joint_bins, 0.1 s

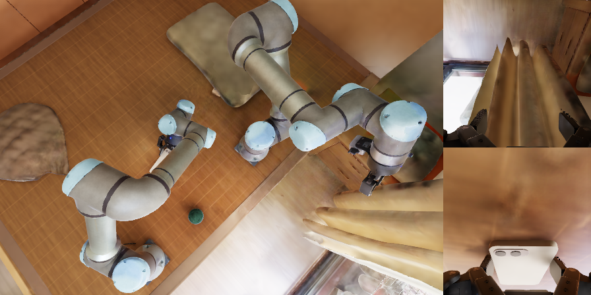R joints 197 -51 90 -84 -85 -174, -283 26 2, 12 -70 -71, 99 16 0, 72. L joints 72 -126 111 -103 -83 -14, 374 412 431, 48 -1 -88, 3 100 0, 87. Camera 77 40 1141, -17 18 -97, 73 68 0

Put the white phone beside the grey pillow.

128 128 128 128 128 128 89 128 128 128 128 128 128 253
